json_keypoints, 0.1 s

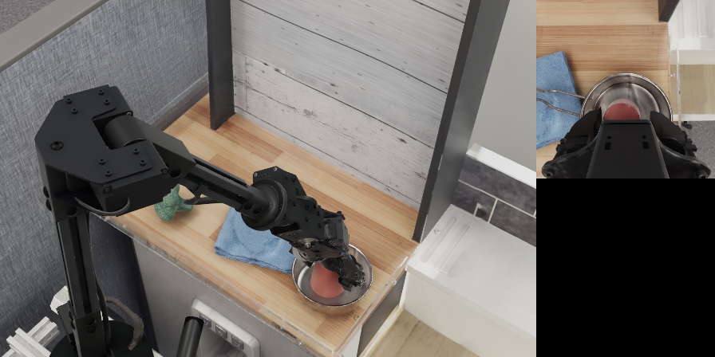R 273 -85 44, 42 1 -91, 2 -100 0, 48. Camera -163 -340 771, 51 41 -75, 62 -78 0
{"arm": {"points": [222.8, -86.5, 153.1, 271.8, -51.0, 43.9, 273.4, -119.3, 43.8]}}

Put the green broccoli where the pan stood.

{"arm": {"points": [222.7, -85.0, 175.5, 271.0, -49.2, 66.1, 272.8, -118.1, 66.0]}}
